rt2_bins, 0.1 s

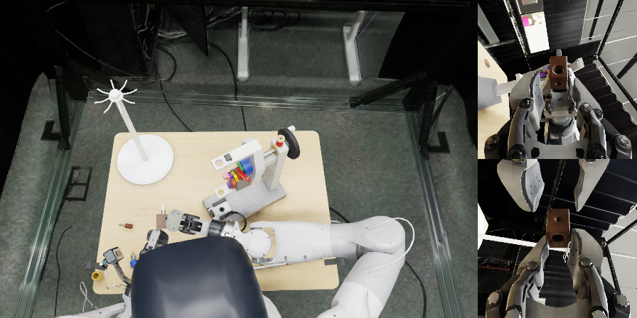R 320 117 281, 25 97 5, -30 2 95, 24. L 287 150 269, 92 -26 29, -30 1 95, 37. Camera 17 -44 1255, 44 -3 -90, -1 -100 2

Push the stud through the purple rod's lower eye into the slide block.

0 128 128 128 128 128 128 255 130 127 129 128 128 128 180
